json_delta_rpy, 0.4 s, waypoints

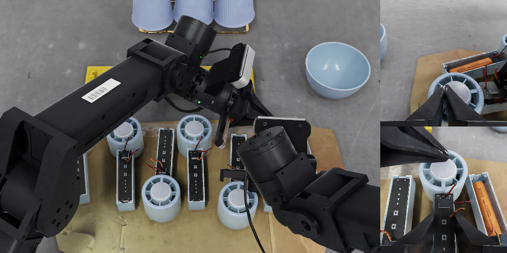R 356 -130 60, 69 -4 -72, -6 -100 0, 19. L 433 -126 68, -18 -88 -44, -98 21 -1, 0. Camera 2 -1 700, 55 1 -83, 1 -100 0

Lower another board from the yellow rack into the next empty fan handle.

{"right": {"position": {"x": -1.9, "y": -0.1, "z": -4.1}, "rotation": {"roll": 0.0, "pitch": 1.1, "yaw": -0.2}, "grip": 0.08}, "left": {"position": {"x": 2.8, "y": 3.5, "z": -11.6}, "rotation": {"roll": 2.0, "pitch": 0.4, "yaw": 1.1}}}
